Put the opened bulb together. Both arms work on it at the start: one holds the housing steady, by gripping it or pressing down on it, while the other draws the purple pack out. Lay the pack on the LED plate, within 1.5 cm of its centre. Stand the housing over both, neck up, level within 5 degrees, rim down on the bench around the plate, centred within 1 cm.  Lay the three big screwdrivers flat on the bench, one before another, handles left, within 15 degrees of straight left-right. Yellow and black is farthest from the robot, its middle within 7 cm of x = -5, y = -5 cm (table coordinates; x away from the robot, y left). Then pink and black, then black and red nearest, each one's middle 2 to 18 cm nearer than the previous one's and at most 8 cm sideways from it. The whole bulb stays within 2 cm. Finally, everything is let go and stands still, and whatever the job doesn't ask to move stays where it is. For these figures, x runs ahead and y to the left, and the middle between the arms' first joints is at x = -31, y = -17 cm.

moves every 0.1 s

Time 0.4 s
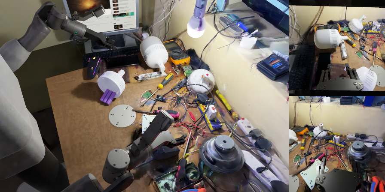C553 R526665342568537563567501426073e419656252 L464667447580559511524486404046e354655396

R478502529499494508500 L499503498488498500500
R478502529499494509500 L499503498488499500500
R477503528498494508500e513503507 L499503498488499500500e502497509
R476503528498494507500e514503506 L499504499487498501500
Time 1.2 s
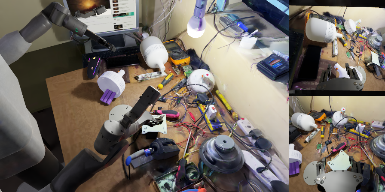C553 R507671362547556568577512437073e425659260 L464669444580560493528453416046e351650405

R475506523497494505500 L495509498489498503500
R472508523496494505500e509502509 L496510497488497503500e491489512
R473508522496495505500e510502509 L496510498489497503500
R473508522495494503500 L495511498489498503500
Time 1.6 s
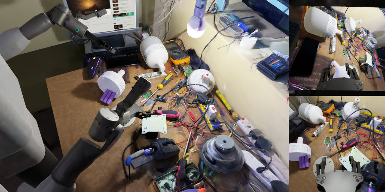C553 R496674370538563568581514442073e428659264 L463673443578560485532440426046e349647408

R471509521495494503500 L497509497488497502500e496493507
R471509521495494503500 L497508498489497502500
R471510519495494503500 L496510498490497503500
R470510519495494502500 L497510497489497502500e498495505
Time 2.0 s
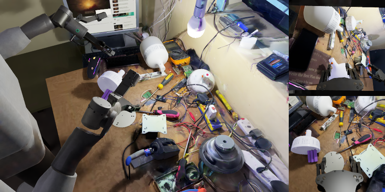C553 R484679378529570566584514448073e431660268 L462675441578559478536430439046e348645410

R474511516494494500500 L498509497489497502500e495492508
R471511517494494501500 L495512498489496504500
R471511516494494500500 L495513497489496504500
R471511515494494499500 L497511496489496503500e493489509
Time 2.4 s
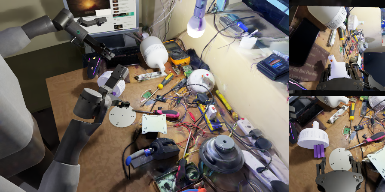C553 R473683384524575561588511453073e438659271 L461679440577557473542422454046e347644412

R470511515494494500500 L497511495489496503500e490484514
R469511515494494500500 L493515497490496506500
R472510513495495499500 L494515496491497505500
R482506509497496499500 L497509498495498503500e494486511
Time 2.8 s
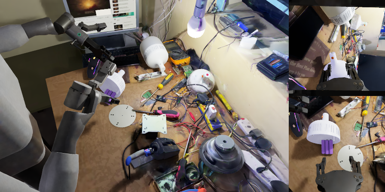C553 R462688389520580557591507459073e440659276 L460683438576557469547418467046e345639415

R485506507497497499500e508498507 L498506499496498502500e493482514
R487506506497498499500 L496508498496498503500
R486506506497497499500 L496510497495498503500
R488504505498498499500 L497507499496498503500
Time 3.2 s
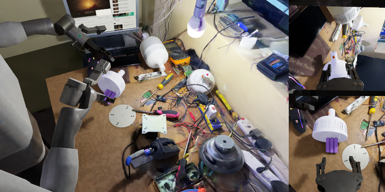C553 R457690391519582554592504461073e441659279 L459685437576557468551418474046e343635418

R490503504498498499500e513497504 L498505500497499502500e497489508
R491503503e518496503 L499503500498499501500e497487510
R497502502 L498504500
R495503502499498499500 L498504499498499501500
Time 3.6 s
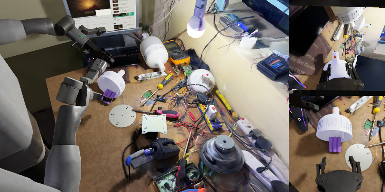C553 R454691392518582554593504462073e444658280 L459686437575557467552418476046e343632421

R494503502 L499503499498499501500
R494502503498499499500e516495505 L498504499498499502500
R496501502e521494504 L499503499e499494504
R502500501 Le499494504
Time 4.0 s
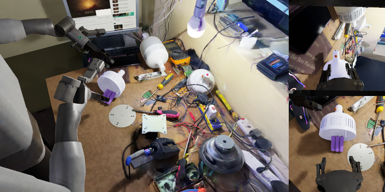C553 R451692393518583552593502464073e449657282 L459687436575557466554418479046e343632421

hold
hold
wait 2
R503512509503502498500 L509506499501500503500
R505524517506504497500 L517513498502500507500
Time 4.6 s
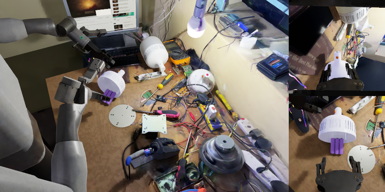C553 R452693395520582554593502462073e450656282 L459689437573560467556420479046e344631422

R503525513504503497500 L518511495502501505500
R503520511502502497500 L515509495501501503500
R504517512501502498500e508496509 L513510495
R503515511e508495510 L512509495
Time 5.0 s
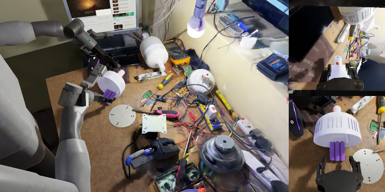C553 R454702400525579556591501458073e453655284 L465693435570564468560423477046e351635423

R503511510501500499500 L509508496500500501500
R501506507 L505505498
R501506505 L505504497
R501505505 L505505497
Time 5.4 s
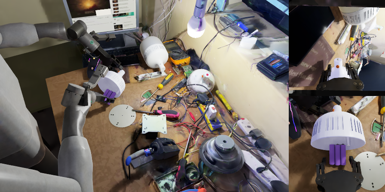C553 R455706403526578557591500458073e454654286 L468696434569565468561424477046e353637422

R501505505 L505505496
R501504505501500500500 L504504497
R501504505 L504504497
R501505505e506496506 L504504497
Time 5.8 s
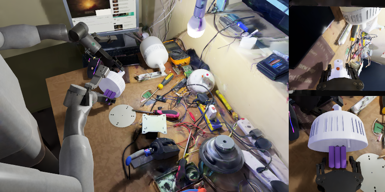C553 R456709404526578557590501457073e455654287 L470697434569565468561424477046e355638421

R500504505e507496507 L504504498
R501501503500500499460 L503502498500500500460
R500500502500500499460 L501501498500500500460
R499499501500500500460 L500500499500501500467
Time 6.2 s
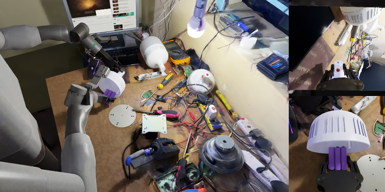C553 R456709405527578557590500457055e456653289 L470698434569565468561424477027e356638421

R499500501500500500460 L500500498500501500474
R499499501500500500460 L501500498500500500473
R499499501500500500460 L501500498500500500473
hold
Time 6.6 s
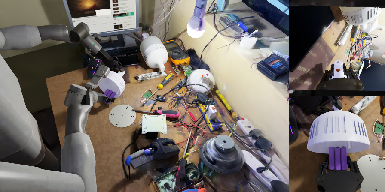C553 R456709405527578557590500457055e456653289 L471698434569565468561424477027e356638421

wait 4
R494497489
R489494478
R495489470499502501490
R503485468498504502490 L499500502
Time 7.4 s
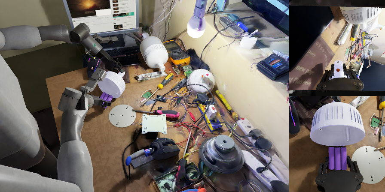C553 R453707398527578556590500457055e456654283 L471698433569565468561424477027e356639421

R507487478498504502490 L499500502
R516492482497505502490 L499500502
R526494481496507503490 L499500502
R531494480496508502490
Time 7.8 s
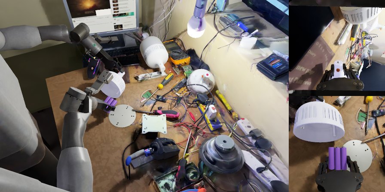C553 R461703389528582549586501449055e455655277 L471698433569565468561424477027e356639421

R528499483496507502490
R524503485496506502490e495502495
R522504487496506502490e495502496
R517504489497505502490
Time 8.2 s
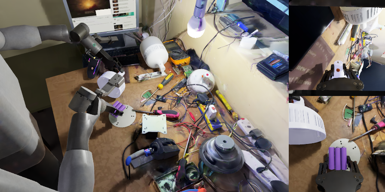C553 R469703383529585543582501443055e455655275 L471698433569565468561424477027e356638421

R511501494499503501490
R508505495
R506508496
R505509496498501500490
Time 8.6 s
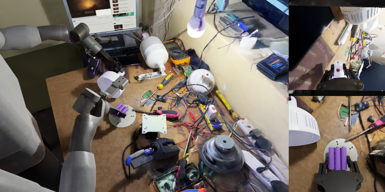C553 R472705382529586541581501441055e455655274 L471698433569565468561424477027e356638421

R504508497
R504506498
R505506497500501500490
R505507497
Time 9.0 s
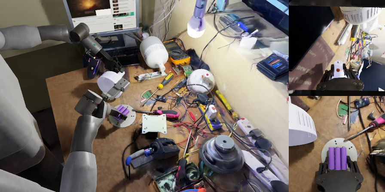C553 R473708381529587540580501440055e456655274 L470698433569565468561424477027e356638421

R504504498
R502502499
hold
hold
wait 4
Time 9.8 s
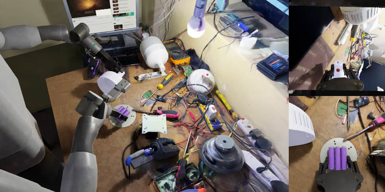C553 R473709381529587540580501440055e456655274 L471698433569565468561424477027e356638421

R501500499500501500519
R501500499500501500519
R500500499499500500517
R500500500500500500505
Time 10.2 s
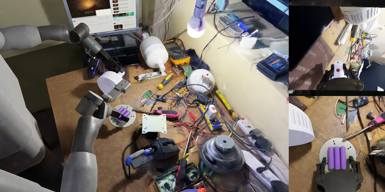C553 R474709381529587540580501440072e456655274 L470698433569565468561424477027e356638421

hold
hold
hold
R500487498500501501500
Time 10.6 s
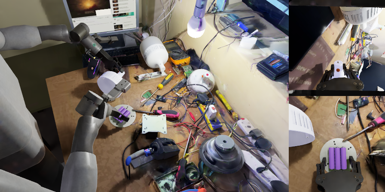C553 R474709381529587540580501440072e456655274 L470698433569565468561424477027e356638421

R501473496500502502500
R514464508504505507500
R527464518506508511500
R537472521505510510474
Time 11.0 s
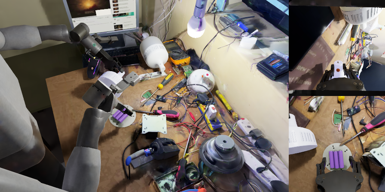C553 R480696383522588541574512434068e457654278 L470698433569565468561424477027e356638421

R534482522505509509474e525487520
R531488520504508509481e530483516
R536489518503507507495
R535491519503508508500
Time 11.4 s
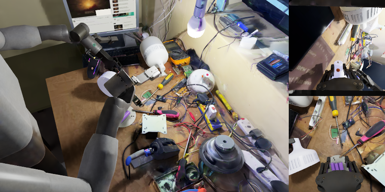C553 R492692391515589544563525427046e465649285 L470698433569565468561424477027e356638421

R531492518503508508500
R532492514503510509500e524480513
R535493510502513511500e527478511
R530495503500509505500
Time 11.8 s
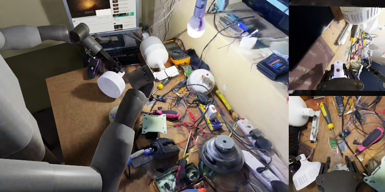C553 R504690396509589545548535420046e472642291 L470698433569565468561424477027e356638421

R526496499499510505500
R527496497499513509500
R533496491498516510500e518483504
R531496488497516509500e520481500
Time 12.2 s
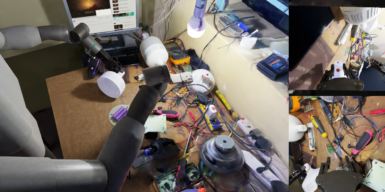C553 R512689395505590543530539413046e476638294 L470698433569565468561424477027e356638421

R532498480495516506500
R528499479495516507500
R524499478496515507500
R520499480496513506500e514487494
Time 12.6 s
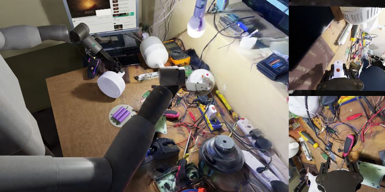C553 R524689386504594534503534406046e481634294 L470698433569565468561424477027e356638421

R515499484496511505500e514486493
R515500484496508502500
R510500488497506502500
R508500490498505502500
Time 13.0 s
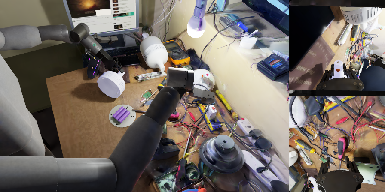C553 R528689380503595530491530405046e484630292 L470698433569565468561424477027e356638421

R507499492498504501500
R506500493498503501500
R506500493498503501500
R505500493498504501500
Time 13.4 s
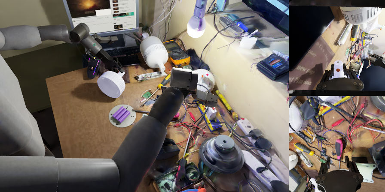C553 R530689378502596528486528405046e486628291 L470698433569565468561424477027e356638421

R506500493498503501500
R504500495
R503500497
hold
